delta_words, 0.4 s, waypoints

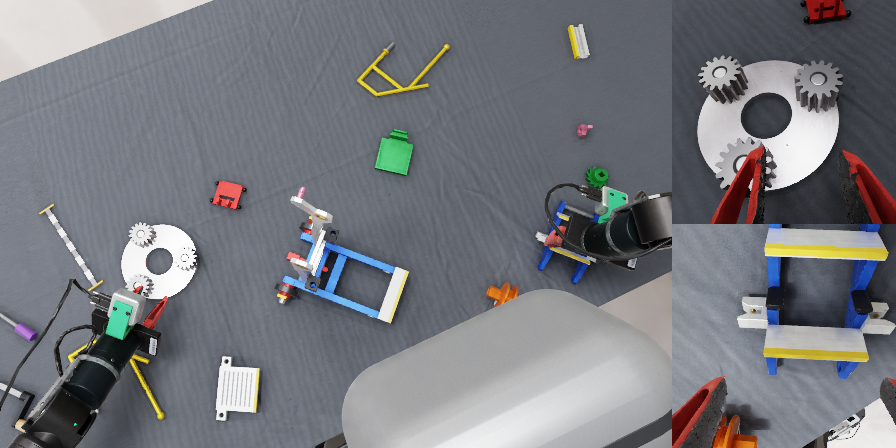R 404 837 153, -1 100 5, 94 2 -34, 85. L -312 852 75, 22 62 75, 93 10 -35, 36. Camera 923, 0 97 23, 100 0 0

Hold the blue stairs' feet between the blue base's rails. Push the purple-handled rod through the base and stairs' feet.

R right 9 down 14 near 3 tipnear 1 cw 2 open 1 L left 18 down 5 near 14 ccw 8 open 5
